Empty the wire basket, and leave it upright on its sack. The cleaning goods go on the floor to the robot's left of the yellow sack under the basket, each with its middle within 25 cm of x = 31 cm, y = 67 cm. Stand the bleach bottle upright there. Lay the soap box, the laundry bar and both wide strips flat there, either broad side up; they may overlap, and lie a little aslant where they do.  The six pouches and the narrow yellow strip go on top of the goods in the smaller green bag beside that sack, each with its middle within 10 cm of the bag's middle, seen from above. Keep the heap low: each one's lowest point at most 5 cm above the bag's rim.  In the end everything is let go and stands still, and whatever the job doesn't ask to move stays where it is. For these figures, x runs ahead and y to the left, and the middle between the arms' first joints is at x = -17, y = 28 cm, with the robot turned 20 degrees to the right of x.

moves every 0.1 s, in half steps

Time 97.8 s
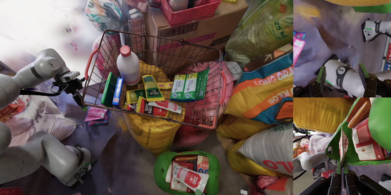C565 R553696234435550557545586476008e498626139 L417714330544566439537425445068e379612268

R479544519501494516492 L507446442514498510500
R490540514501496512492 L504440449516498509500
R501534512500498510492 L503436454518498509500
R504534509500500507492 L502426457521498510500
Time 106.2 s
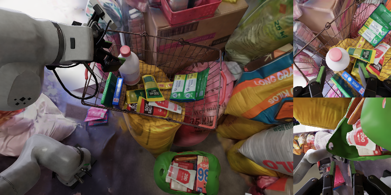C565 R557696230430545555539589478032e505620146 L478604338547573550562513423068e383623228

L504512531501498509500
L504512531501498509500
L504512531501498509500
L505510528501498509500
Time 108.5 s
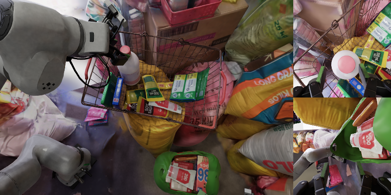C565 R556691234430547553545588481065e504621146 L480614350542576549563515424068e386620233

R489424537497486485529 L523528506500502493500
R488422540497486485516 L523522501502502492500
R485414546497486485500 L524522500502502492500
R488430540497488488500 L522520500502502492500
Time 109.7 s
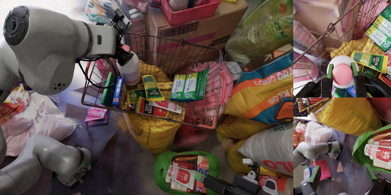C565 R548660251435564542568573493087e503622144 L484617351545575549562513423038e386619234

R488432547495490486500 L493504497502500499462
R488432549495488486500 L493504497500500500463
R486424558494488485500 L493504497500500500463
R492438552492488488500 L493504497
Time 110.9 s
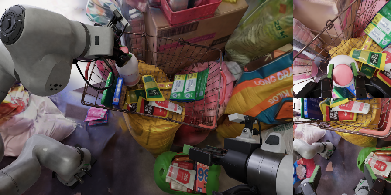C565 R535626270451580535587549508087e510616154 L482616348544577546561512422037e386620234

R490424589490486468500 L503350476
R494452591489488473500 L508334483507496493490
R501476594489490476500 L508338487507496493490
R497484599489490476500 L505336487505494494490
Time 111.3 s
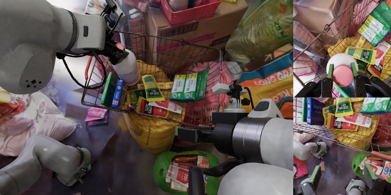C565 R531616281461586532592537514087e514613164 L481604342545578544560511421037e387619235

R499490580489494481500 L507358495505494494490
R502496564491496487500 L508376504508494494490
R501510569492496488500 L502376499508494494490
R496522580491496487500 L495368486505494494490
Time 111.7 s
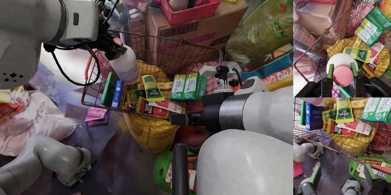C565 R528615288465589529594531516087e516612172 L481596338545578543559510420037e388617238

R487532598493496486500 L488354472505492494490
R490530592494498487500 L490362478507492493490
R490538599493498490500 L486364469506492491490
R491544600493498490500 L481370462504492492490
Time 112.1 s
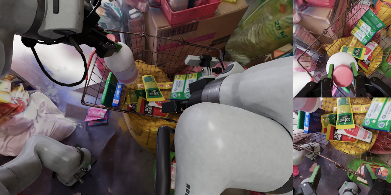C565 R524618298468591527594528518087e517611178 L479586331546579542559508420037e389616240

R490550606493498490500 L477368455503494491490
R493544592494498492500 L484380470505494489490
R491550593495498493500 L483380468505494489490
R489554594495500493500 L482384464504496488490
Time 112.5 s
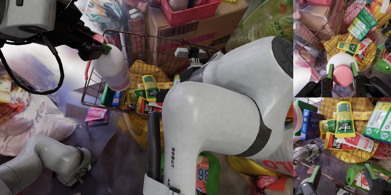C565 R521624308469592525594526520087e519611185 L474578322545580540560507420037e390616242

R485560599495500493500 L478384454501496487490
R488552586495500493500 L485394467503496486490
R486558587495500493500 L480398460502498484490
R486562589495500493500 L478400454499498484490
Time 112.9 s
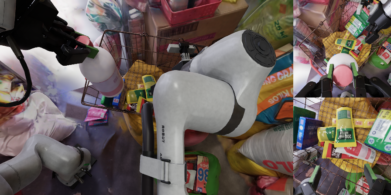C565 R517631316470592524594526521087e520612191 L469571314545580539560506420037e390615244

R483570596495500493500 L473400446499498484490
R487560584494500495500 L481408457499498484490
R486566582495500496500 L475412456499498484490
R484572583497500495500 L470418455499498484490
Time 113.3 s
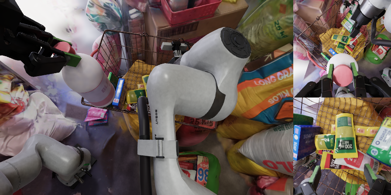C565 R514638325469593522594526522087e521613197 L463566304546581537560503420037e390614246

R483578582497500495500 L466422453499498484490
R484570572495500493500 L472426463500498483490
R486568558495500493500 L471434471500498483490
R489560548497502495500 L475442481500496483490
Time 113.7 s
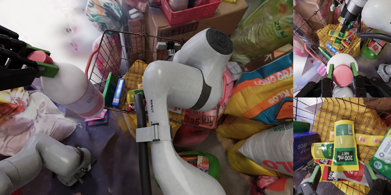C565 R511646332469593521594526523087e522614202 L456562296547581534559500419037e390614248

R493554539498502494500 L477450487500496486490
R494550533498502494500 L480454492500496486490
R495548528498502494500 L487454495502496484490
R496546527498502494500 L491456497502496484490
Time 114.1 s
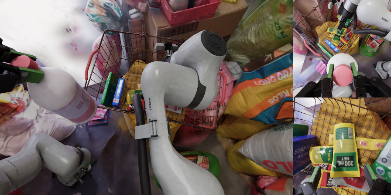C565 R510649334469593522594526522087e522614203 L451562293547582533559499419037e389614248

R496544527497502492500 L493456497503494486490
R498544526497502492500 L495458496503494486490
R496542527498502494500 L494458495503494486490
R496542527497502495500 L495458496504494485490
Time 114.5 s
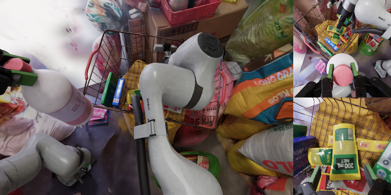C565 R510651335469593522594526522087e522614203 L449562292547582532559498419037e388614249

R498540526497502495500 L497458499504494485490
R499536523497502495500 L501460502504494485490
R499532523498502494500 L504460502504494485490
R499530523498502494500 L504462502503494486490
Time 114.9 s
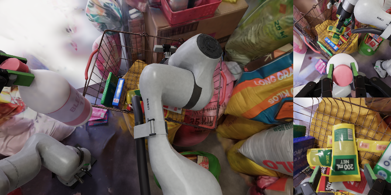C565 R509652335469593522594526522087e522614203 L448561291548582532559498419037e388614249

R499530523498502494500 L504462502504494488490
R500528522497500495500 L504462502504494488490
R499526520 L505464504504496488490
R501518516 L506468505505498489490
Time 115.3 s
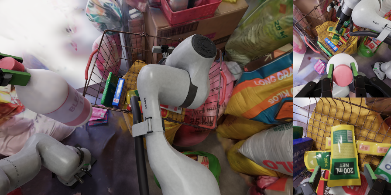C565 R509656336471593521594524522087e522615204 L448559291549581533561496421037e388613250

R503508512 L509474506504500492490
R505496507 L509478506505500494490
R504488502 L506484501
R502488499 L503492498
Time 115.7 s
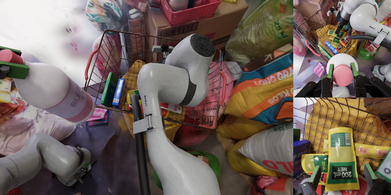C565 R509656338472594521595524522087e522615206 L449557292551579534561495421037e389613252

R499494496 L501498494
R498500494 L501502494
R498504494 L499504496
R499504496 L499504496
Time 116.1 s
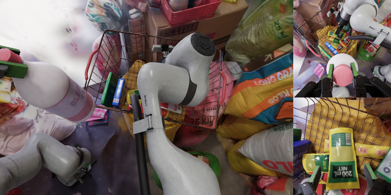C565 R509656338472594521595524522087e522615206 L449556292552578535560495420037e389613252

R501502497 L499504496
L501504497
L499504498
L497504499
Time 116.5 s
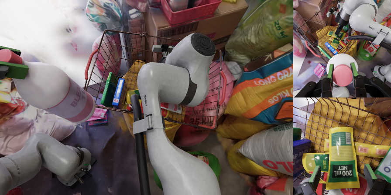C565 R509656338472594521595524522087e522615206 L449556292552578535560495420037e389613251

L497504499
L497504499
R494514509504502499500 L469516494
R487528521508502502500 L443528491498498501490
R481542530511504502500 L416540487
R482540524509502503500 L422538488499500503490
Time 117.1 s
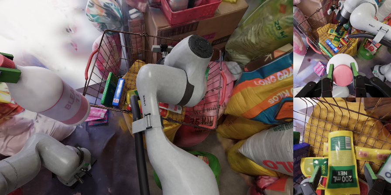C565 R508659340472593523595523522087e522616207 L444558290551578535562495422037e385615247

R482544517507502503500 L418548497499500503490
R482542512 L424556509501500504490
R482542512 L423566521
R484534508 L436556524502500506490
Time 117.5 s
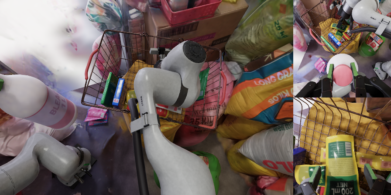C565 R507665343472593524595523521087e522616207 L433564290551579535563494422037e378619238

R485528506 L435562529505500507490
R486524505 L436566534505500507490
R486522505 L432572539506500508490
R488518503 L444562531505500507490
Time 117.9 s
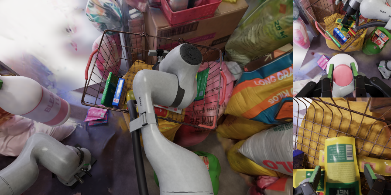C565 R506668343472593524595523521087e522616208 L425572295549579536564495423037e373625231

R489512502 L444564531506500505490
R492508503 L445566533507500507490
R494504502 L442570539507500507490
R494504502 L449558532507500507490
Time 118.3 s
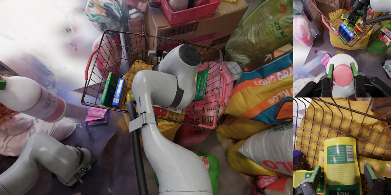C565 R505669344472593524595523521087e522616208 L418581300548580537565496424037e368630225

R494504502504500502460 L452560535507500507490
R494504499504500502460 L453562537507500507490
R495502496502500503460 L450568541508500509490
R497502492499500503460 L458556534507502507490
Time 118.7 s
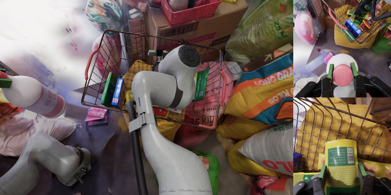C565 R505669345472592526595523521063e521616208 L412591306547580538566498425037e365636220

R495504489499498503460 L458558534507502507490
R495504489499498503460 L459560535507502507490
R495504489498498501460 L458566541508502509490
R495504489 L464554532508502509490
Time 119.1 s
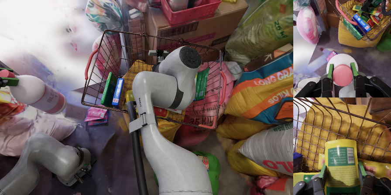C565 R505669345471592527595524521063e521616207 L407600313546580539566499425037e362640217

R495504489 L468556534507502507490
R495504489 L470558535507502507490
R495504489 L469564540507502507490
R496504491 L473550531507502507490
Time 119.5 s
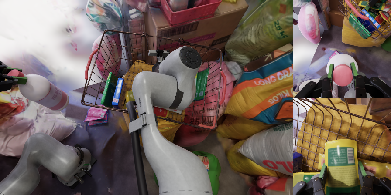C565 R505669345471592527595524521063e521616207 L404611320545580540566500425037e360644215

R496504491 L478554532507504507490
R496504491 L484554533507504507490
R496504491 L484562537507506507490
R496504491 L485548527507504507490
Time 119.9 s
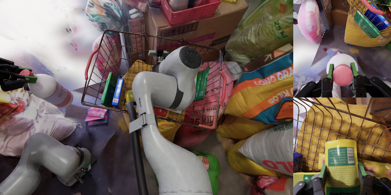C565 R505669345471592527595524521063e521616207 L404621327545580539565500424037e358647214

R495484486 L490550528506506508490
R496466483 L496550529506508505490
R497448478 L499554534506510505490
R498446479 L498540526506508505490
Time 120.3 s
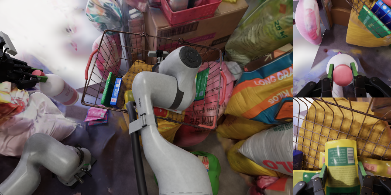C565 R505668343471592525595524521062e521615206 L406631334546580538563500423037e357648213

R501420480 L502542525505510507490
R506398481503498501490 L508542526505512507490
R513382479 L514546531506514505490
R513394487 L510534525506512505490
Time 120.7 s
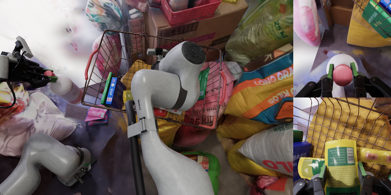C565 R504659338470593523594524523062e521615204 L408642340547580537561500421037e357648214

R520394484507500500490 L515534529505514504490
R528396481508500502490 L520534530503516505490
R536392475508498502490 L525538536503518505490
R537404480507498500490 L519526531502516506490
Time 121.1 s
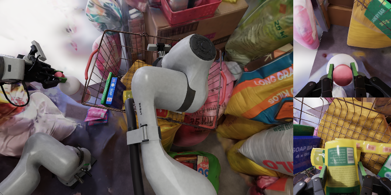C565 R505648333469592525593525525062e521614200 L413651345550580535557500418037e355648215

R539402476509496499490 L522530536502516506490
R540402470510496500490 L523530540502518506490
R542396466510494500490 L527536547502520506490
R541410472509496499490 L521526541502518506490
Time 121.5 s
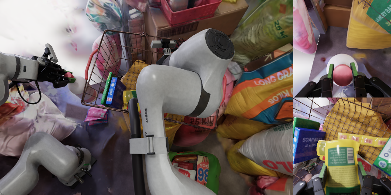C565 R508638328467591526592525529062e521613197 L418660350552579532553500415037e352646219

R542408466509494499490 L524530542500520507490
R543410461510494500490 L525532544501520509490
R547408456510492500490 L527534547503522508490
R545418462510494500490 L521526541503520508490
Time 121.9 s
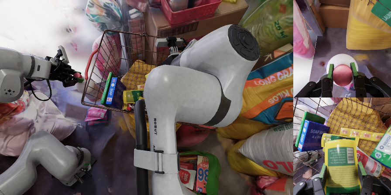C565 R511628321466590527591525534062e521612193 L423669356554579528547499412037e350642225

R545428462511494498490 L519520538502518506490
R541440465511494498490 L514514534503518508490
R538448467511494498490 L510506529503516508490
R537454470509494499490 L508502526503516508490
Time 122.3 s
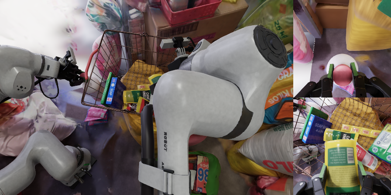C565 R514622315465589528589523539062e520612189 L427676360556579525542499409037e349638231

R535460474509496499490 L504496524503514508490
R533466477507498500490 L502492521503514508490
R531470481506500498490 L501488519502512506490
R529472483506500498490 L500488517502512506490
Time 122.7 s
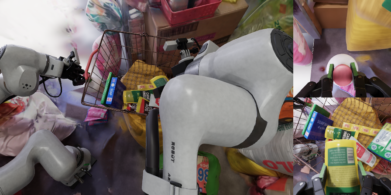C565 R515620312464589529588523541062e520612187 L429679362556580523540499408037e349636235

R529472483506500498490 L501486516503512505490
R529470483506500498490 L501486516503512505490
R529472485 L500482514505512507490
R527474489 L498478511503510508490
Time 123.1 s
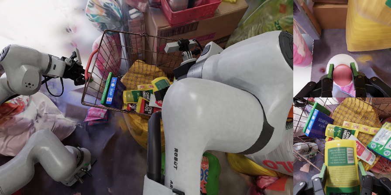C565 R516618310464589529588522543062e520611186 L429681363556580522538499407037e349634237

R524478493 L497474509502510506490
R522480497 L496472508502508506490
R521482498 L493470507503508505490
R513486501 L493470507503508505490
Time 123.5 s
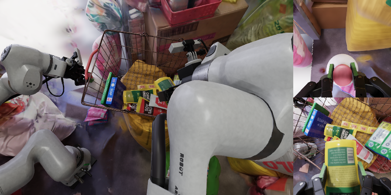C565 R519617309464588531588521542062e520611185 L430682363556580522537499407037e349634238

R506490501 L493470507503508505490
R499492503 L493472507501506504490
R498496504 L493480505
R498498504 L492490503
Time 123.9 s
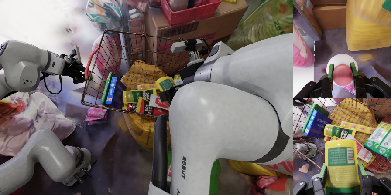C565 R519616308464588531588521542062e520611184 L429678364556580521534501406037e348634239

R499500506 L496500501
R499502506 L497504499
R499502506 L499506498
R499502506 L501504497
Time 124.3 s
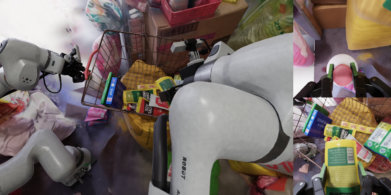C565 R519616308464588531588521542062e520611185 L429678365555581520534501406037e349633240

R499502506
R499502506
R499500506
R498500504
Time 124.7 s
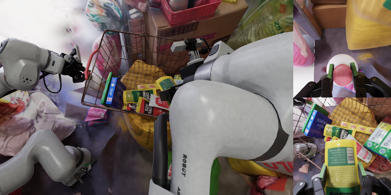C565 R520616309464588531588521542062e520611185 L429678365555581520534501406037e349633240

hold
hold
hold
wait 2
R500498468504496495490 L512524511502504499490
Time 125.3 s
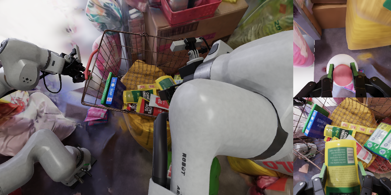C565 R519616309464588531588521542062e520611185 L429678364555581520534501406037e349633240

R500496440509492492490 L524546525502510499490
R501494410513488487490 L537566540502516499490
R503500408511490488490 L536562543500514500490
R513508394512490489490 L543566548500514500490
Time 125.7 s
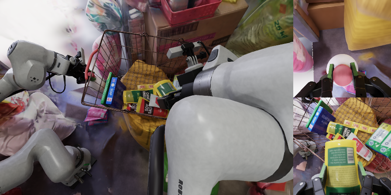C565 R518613302465588533586516548062e518611178 L432686367557581517527501404037e348631246

R524520389513490494490 L542568551500514500490
R532526387514488495490 L543570556500516500490
R527528404512490499490 L534556547500512500490
R525520405514492500490 L534556547499512498490
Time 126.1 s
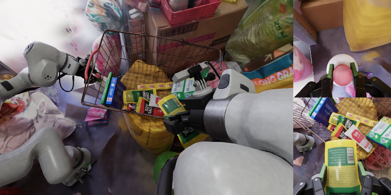C565 R522613289466587536584511553062e516613165 L437697373557581512519501402037e349627258

R522510405517494500490 L535556548499512498490
R525502398520496501490 L538564552499514498490
R519502414518496502490 L533552545499510498490
R523522417519494496490 L530560540499508498490
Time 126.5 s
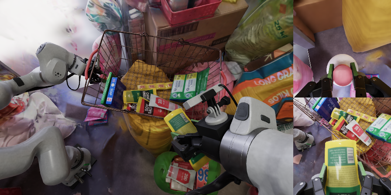C565 R526611277465584541583507555062e513616154 L441707377558581508512501401037e352624270

R528544420521492488490 L526564538499508498490
R533560424520490484490 L524570535501508497490
R537584441516488482490 L517562529
R537602455512486482490 L513552523
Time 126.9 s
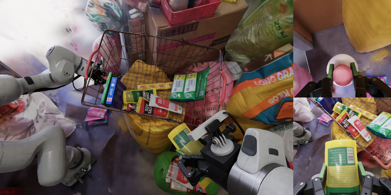C565 R529617268466583545579499561062e511620144 L444718381558581505508501400037e355622279

R536614471509484484490 L510540518
R532598483507486486490 L507526514
R529598490505486487490 L505520511
R528600491505484487490 L504518509
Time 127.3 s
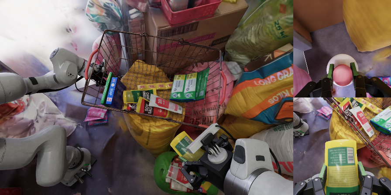C565 R533630267466584543574495568062e510623139 L444723382558581505507501400037e357622283

R528606488504482488490 L503518508
R523590487504484488490 L505514507
R521592488505484489490 L503510505
R519592489504482488490 L505504504
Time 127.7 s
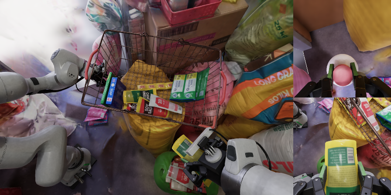C565 R536642267465585539567494574062e511623139 L444725382558581505507501400037e357622285

R519602489504480488490 L505502504
R515586487503482491490 L505502504
R515588490503482491490e523518470 L505502504499498498530
R516592492503480491490 L502502503500498500530
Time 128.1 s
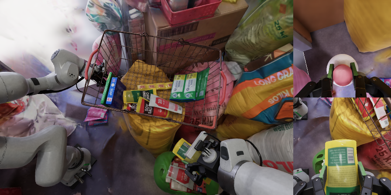C565 R539654267464587535560493579062e512623138 L445725383559581505508501400041e358622285

R517600493503478491490 L501502502500500500530
R513586494503482491490 L498506497499500503521
R514588495503482491490 L494514487498502504508
R516592499502480489490 L494518485
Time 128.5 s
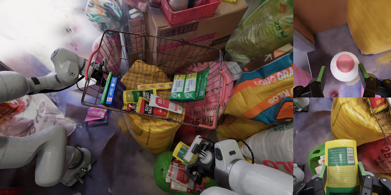C565 R541666267463588531553492584062e515623138 L446723384560580507509502400067e358622285

R519602499500478490490 L494518485
R517588500499482491490 L493518486
R518592502499480491490 L492514488
R518594502499480491490 L491510494
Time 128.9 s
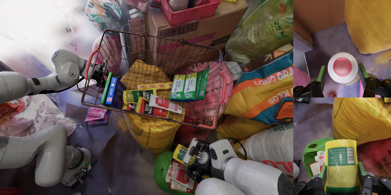C565 R543678267463589527545492589062e517622140 L446725383559580506508501400067e358621285

R518602502500478490490 L492506498
R516588502499482491490 L493502500
R514590500499482491490 L494500499
R515592497499480491490
